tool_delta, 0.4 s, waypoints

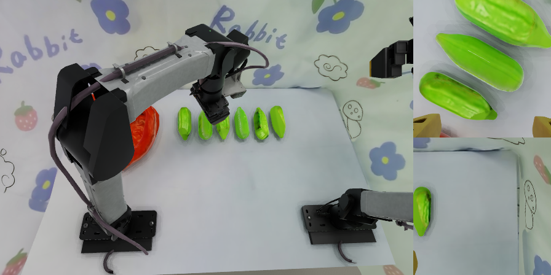R 438 331 343, 0 89 46, 100 -1 3, 94. L 23 500 347, 1 99 15, 50 13 -86, 59. Camera 640, 3 89 45, 100 -3 0

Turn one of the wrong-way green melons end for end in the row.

L590543544491503542499
